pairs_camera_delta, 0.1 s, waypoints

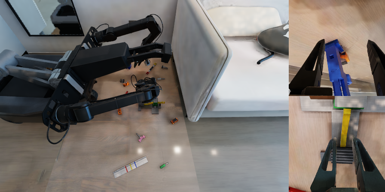R 26 27 1110, 25 59 77, 1 79 -61, 21. L -70 -283 1334, -33 58 75, -62 47 -63, 54. Camera 980, 1 -61 -79

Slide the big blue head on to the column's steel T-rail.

R: position x=+0 y=+1 z=+0 rotation rx=-0.2 ry=+0.2 rz=-0.3 grip=-1 | L: position x=-36 y=-49 z=+24 rotation rx=+13.7 ry=-13.9 rz=-8.2 grip=+1
